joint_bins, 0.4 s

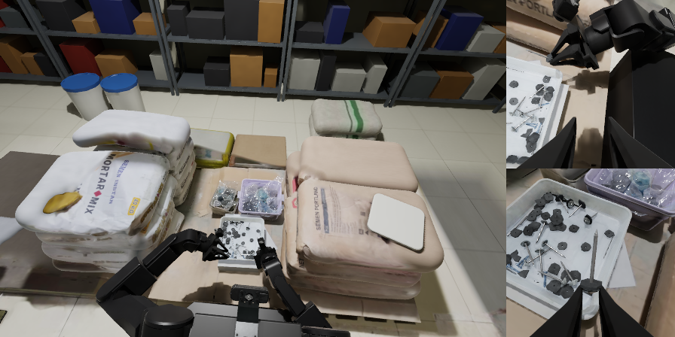R joints -12 13 41 -104 -9 -15 56, 427 -26 102, 71 31 -63, 45 -89 8, 16. L joints 31 -47 -40 104 82 -38 -60, 343 124 217, -2 -81 -58, -94 -18 28, 31. Camera -86 -7 1218, 68 4 -73, 9 -100 3

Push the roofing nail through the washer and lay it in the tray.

103 102 121 163 129 109 177 0 128 128 128 128 128 128 128 81
